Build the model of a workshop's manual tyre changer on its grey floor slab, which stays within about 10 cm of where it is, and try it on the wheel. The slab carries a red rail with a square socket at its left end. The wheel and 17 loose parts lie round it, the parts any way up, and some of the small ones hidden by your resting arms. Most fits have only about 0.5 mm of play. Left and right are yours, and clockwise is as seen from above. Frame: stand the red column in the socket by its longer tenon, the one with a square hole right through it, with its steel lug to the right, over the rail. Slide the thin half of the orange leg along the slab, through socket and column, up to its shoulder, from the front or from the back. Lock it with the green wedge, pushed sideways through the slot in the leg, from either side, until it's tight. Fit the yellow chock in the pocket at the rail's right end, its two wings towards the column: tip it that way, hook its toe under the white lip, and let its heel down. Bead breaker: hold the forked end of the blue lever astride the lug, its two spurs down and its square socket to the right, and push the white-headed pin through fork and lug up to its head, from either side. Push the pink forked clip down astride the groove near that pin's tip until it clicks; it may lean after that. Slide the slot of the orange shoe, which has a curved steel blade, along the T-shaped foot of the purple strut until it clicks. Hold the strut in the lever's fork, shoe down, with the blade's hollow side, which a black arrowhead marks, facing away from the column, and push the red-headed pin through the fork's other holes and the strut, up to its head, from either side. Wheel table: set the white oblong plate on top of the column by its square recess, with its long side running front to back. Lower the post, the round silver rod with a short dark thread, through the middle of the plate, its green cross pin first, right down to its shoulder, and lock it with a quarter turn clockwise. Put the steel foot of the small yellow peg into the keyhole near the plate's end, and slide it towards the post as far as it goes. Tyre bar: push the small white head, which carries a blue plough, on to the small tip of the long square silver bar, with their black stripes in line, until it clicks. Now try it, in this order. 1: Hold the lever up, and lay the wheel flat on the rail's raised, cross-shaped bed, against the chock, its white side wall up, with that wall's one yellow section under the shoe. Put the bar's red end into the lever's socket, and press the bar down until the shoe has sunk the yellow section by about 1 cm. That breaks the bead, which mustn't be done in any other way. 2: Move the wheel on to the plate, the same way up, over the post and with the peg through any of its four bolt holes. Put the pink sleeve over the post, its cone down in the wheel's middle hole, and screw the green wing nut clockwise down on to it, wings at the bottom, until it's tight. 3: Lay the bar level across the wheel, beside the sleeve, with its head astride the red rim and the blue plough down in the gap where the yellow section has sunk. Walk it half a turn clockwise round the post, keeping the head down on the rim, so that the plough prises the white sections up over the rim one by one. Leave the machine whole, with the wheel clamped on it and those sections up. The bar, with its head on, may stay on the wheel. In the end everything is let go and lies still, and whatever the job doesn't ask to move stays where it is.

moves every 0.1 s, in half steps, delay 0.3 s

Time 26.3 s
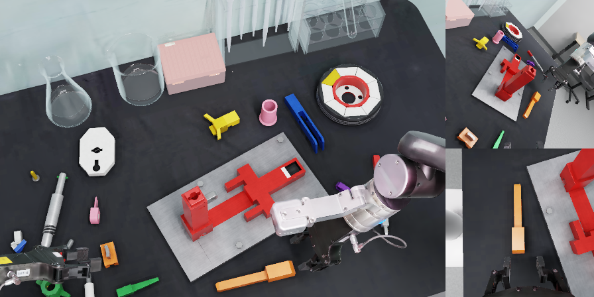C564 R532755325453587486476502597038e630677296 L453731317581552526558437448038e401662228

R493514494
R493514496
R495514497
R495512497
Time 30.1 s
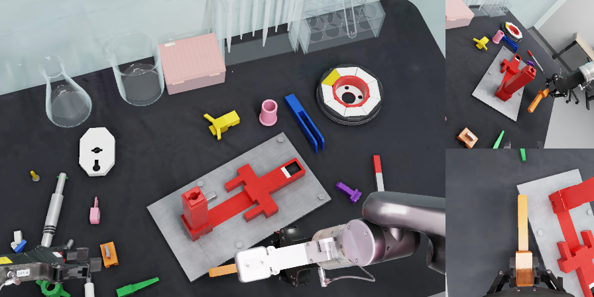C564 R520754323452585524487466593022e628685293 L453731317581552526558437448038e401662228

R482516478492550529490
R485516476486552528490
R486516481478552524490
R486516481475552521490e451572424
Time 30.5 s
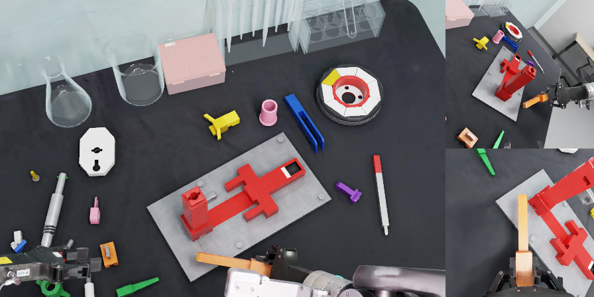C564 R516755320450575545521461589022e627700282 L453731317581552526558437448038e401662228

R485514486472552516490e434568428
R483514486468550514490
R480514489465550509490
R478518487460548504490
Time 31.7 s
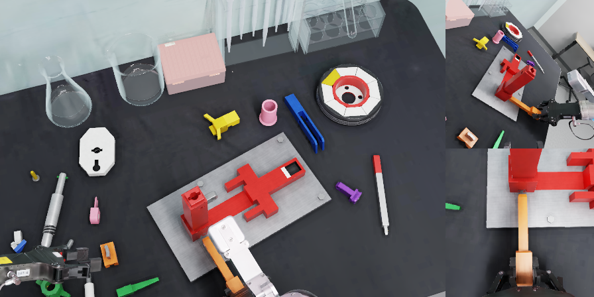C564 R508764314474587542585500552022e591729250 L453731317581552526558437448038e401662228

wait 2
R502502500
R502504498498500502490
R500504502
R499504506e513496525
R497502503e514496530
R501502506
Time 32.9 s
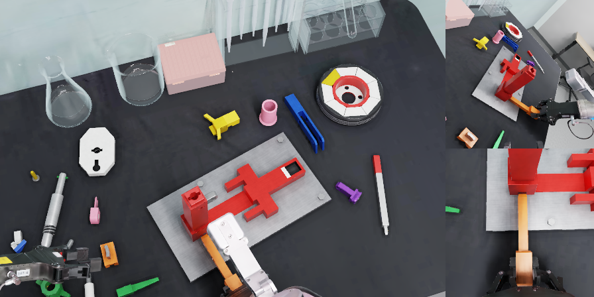C564 R507765315474587542586501552022e592728255 L453731317581552526558437448038e401662228

R497500503e511494527
R501502506
R499502506
R496502507
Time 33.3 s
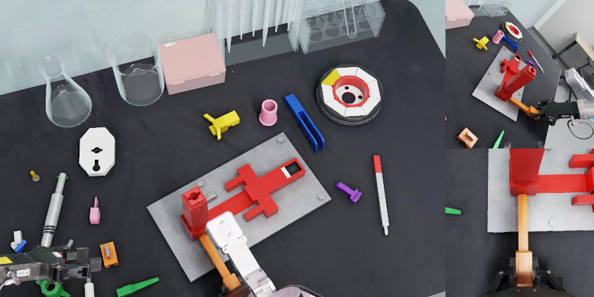C564 R506765316473587542586501552022e593727257 L453731317581552526558437448038e401662228

R497500505
R497500503e506496518
R497500503e508494520
R499500506
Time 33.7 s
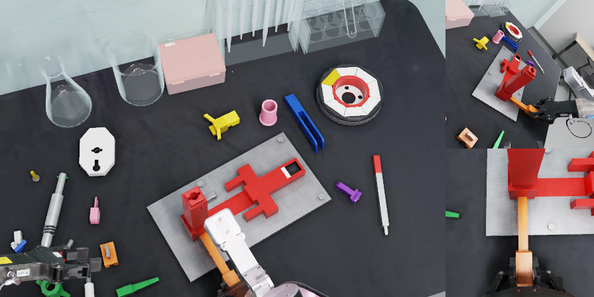C564 R506765317474587542586501552022e593727259 L453731317581552526558437448038e401662228

R499500504
R499502504
R496502507
R494500511e501494523
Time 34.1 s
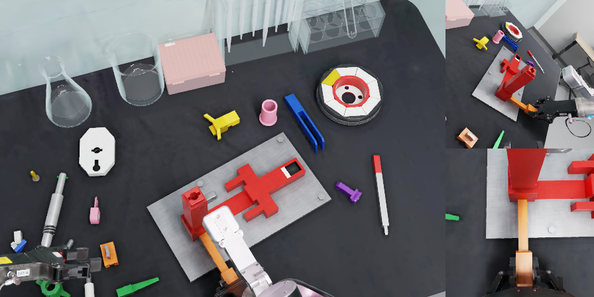C564 R505765318474587542586501552022e593726262 L453731317581552526558437448038e401662228

R494500509e503494523
R496500511
R494500511
R494500509
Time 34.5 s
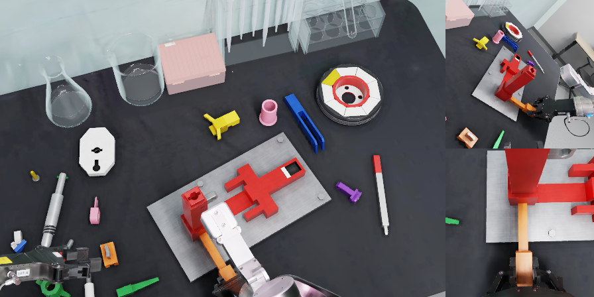C564 R504765319474587542586501551022e593726264 L453731317581552526558437448038e401662228

R496500507
R497500505e504494517
R497500505e506492520
R499500506
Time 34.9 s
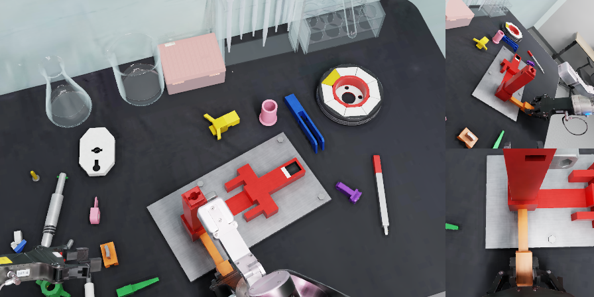C564 R503765321474587542586501552022e592725267 L453731317581552526558437448038e401662228

hold
R498500502
R497500503
R497500503e505494515
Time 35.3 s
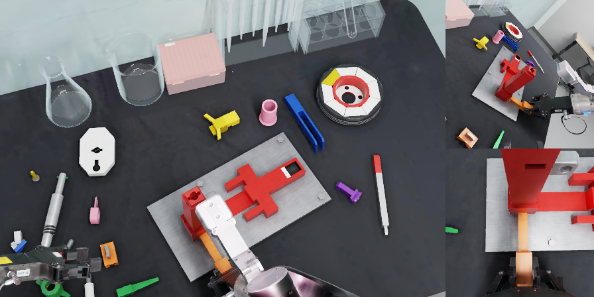C564 R503765322474587542586501552022e592724269 L453731317581552526558437448038e401662228

R496500507e504492519
R494500511
R494500509
R494500509
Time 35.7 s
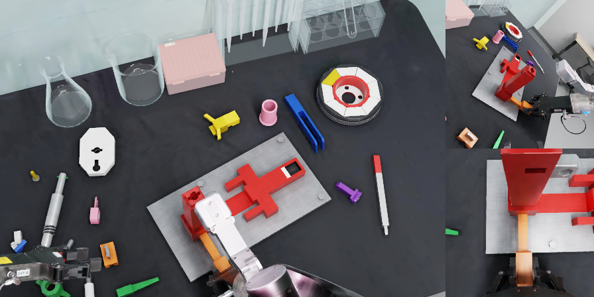C564 R502765323474587542586501552022e592724270 L453731317581552526558437448038e401662228

R494500511
R494500509
R494500511e500492518
R493500513e499490522
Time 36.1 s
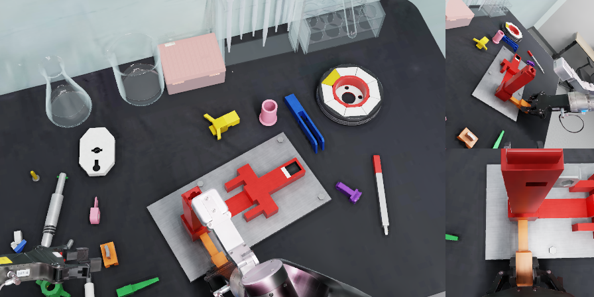C564 R501765325474587542586501552022e592723272 L453731317581552526558437448038e401662228

R496500509
R496500509
R494500511
R494500509
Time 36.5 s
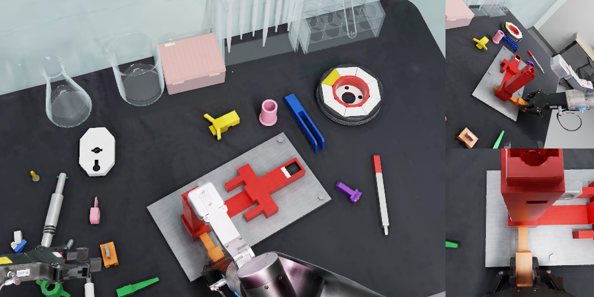C564 R500765327474587542586501552022e591722275 L453731317581552526558437448038e401662228

R494500509
R494500511e498490518
R494500511e500490518
R494500511
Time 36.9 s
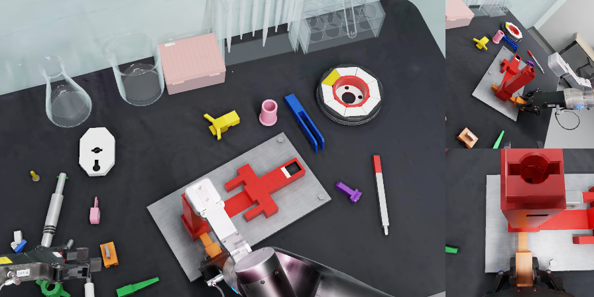C564 R499765329474587542586501552022e590721277 L453731317581552526558437448038e401662228

R494500511
R494500509
R494500509
R494500511
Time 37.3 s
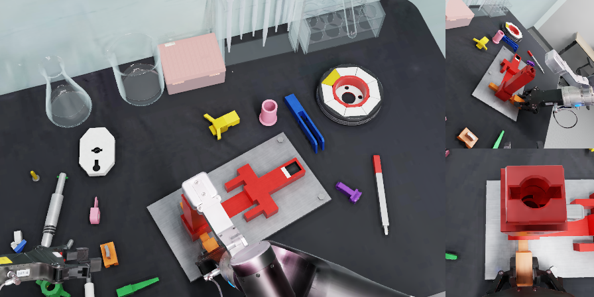C564 R497765331474587542586501552022e589720280 L453731317581552526558437448038e401662228

R494500509
R497500505e503492515
Re505492513
R499500504
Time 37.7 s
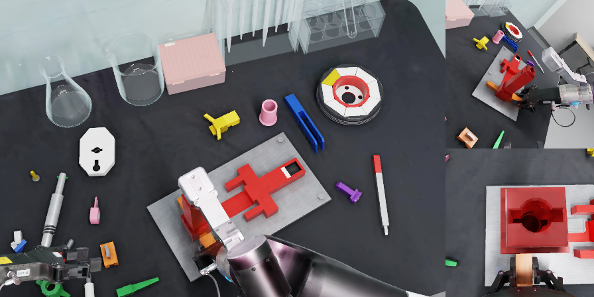C564 R496765333474587542586501552022e588719281 L453731317581552526558437448038e401662228

R497500503
R497500503
hold
R498500502
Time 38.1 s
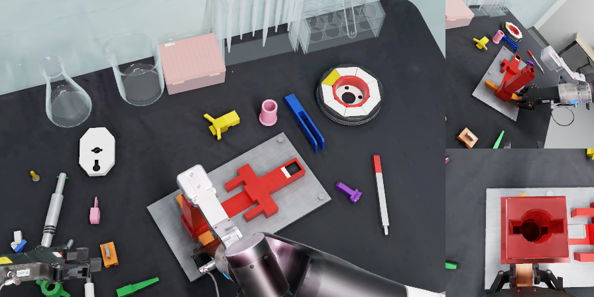C564 R496765334474587542586501552022e588718283 L453731317581552526558437448038e401662228

R498500502
hold
hold
hold
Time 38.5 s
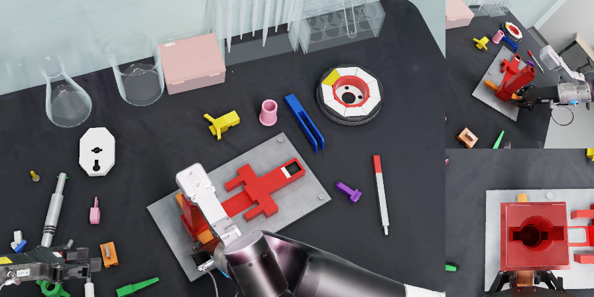C564 R495765334474587542586501552022e587718283 L453731317581552526558437448038e401662228

hold
R500500502500498500514
R500500502500498500508
R500500502500500500505
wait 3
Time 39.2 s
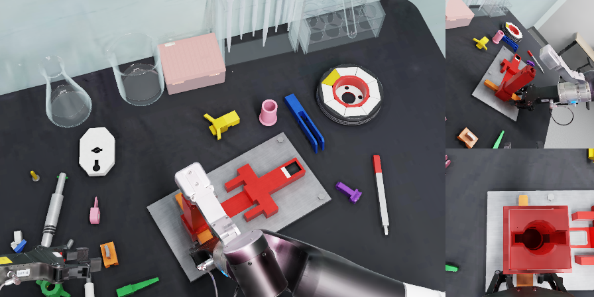C564 R495765334473587542585501552030e587718283 L453731317581552526558437448038e401662228

R501496496
R503492495
R504490493
R504492493
R507480487 L500504498501508513490
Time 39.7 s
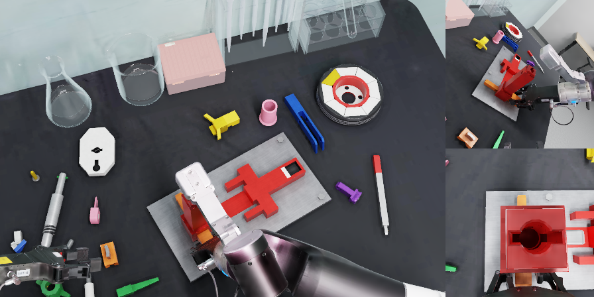C564 R495764334474587542585501552029e587718283 L453731317581552526558437448038e401662229

R512466482 L502508498501516523490
R521458490499500504500e534478530 L510512500505524534493
R529456498e557450557 L513520497505530544500
R562450528501492515500 L519524496504534548500
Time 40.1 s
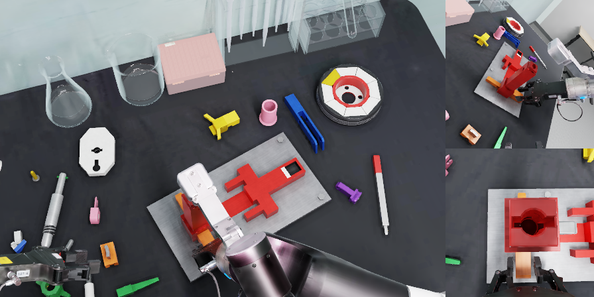C564 R497761332474587542585501552029e589717284 L453732316578558523559441445032e401662229

R579446540500482529500e640452498 L521526498504536548500
R600456546498484530500e652450468 L523530497504536546500
R601464542495484532500 L523532497504534546500
R604466547495484534500 L522538494504534548500
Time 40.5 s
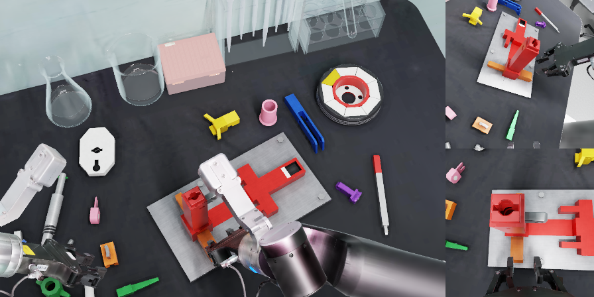C564 R503751333462585538582511557029e603708290 L454738315559580510562463431028e402659236

R603470545495484532500 L522540494504536548500
R573484532496492518500 L518522494502522527500
R567486531496492520500 L517530496502520527500
R541486517496490520500 L504526499502514521500
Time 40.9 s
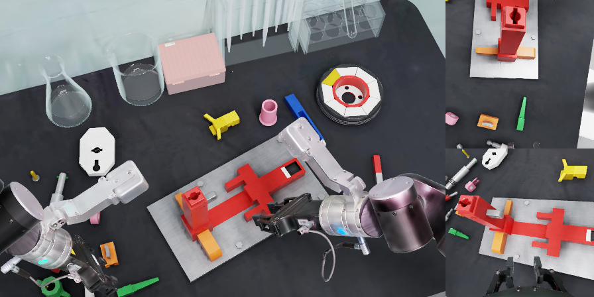C564 R523742341434570525564536568029e631695283 L457747315524597501550489414028e406657248

R568488535495490522500 L520536492501522525500
R541486519498490520500 L505526497502514521500
R544498524499496514500 L514534491498510510500
R527490510495488523500 L503550497500506508500
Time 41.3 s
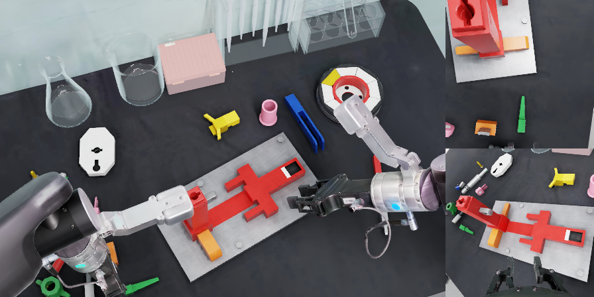C564 R532737344421559516550548572029e639687279 L458753315506600502541499409028e411657256

R524502511495494513500 L501538494499504506500
R510504510 L501514494
hold
hold
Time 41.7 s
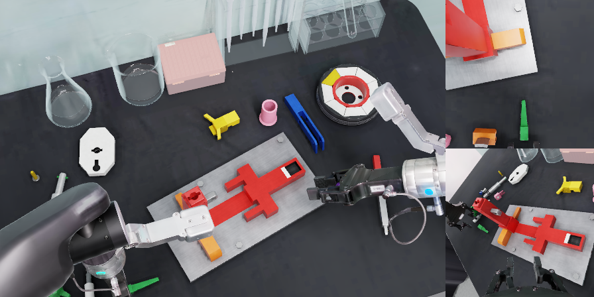C564 R539737348414550511542555573029e641685278 L461760313501600501535500406028e414659261

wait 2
L498522500
L500542500502500502500
L501540496
L503526497
L502518500
